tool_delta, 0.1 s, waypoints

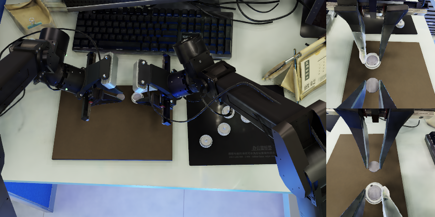R -75 785 362, -83 56 1, 2 1 100, 24. L -134 779 361, 78 63 -4, -1 -5 -100, 19. Camera 861, -3 92 39, 100 3 0

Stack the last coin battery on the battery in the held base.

R499500500500500500490 L522500501502508504493
